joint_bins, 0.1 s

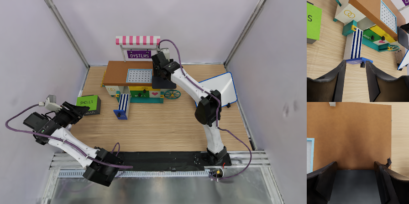R joints 36 125 122 -42 30 22, 495 -44 193, 79 -6 -62, -1 -100 7, 69. L joints 61 51 52 -53 65 5, 212 374 246, 92 -22 -34, 7 -74 67, 34. Camera -116 13 863, 51 2 -86, -1 -100 -2

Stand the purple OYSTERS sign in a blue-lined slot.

128 128 128 128 128 128 205 128 128 128 128 128 128 98
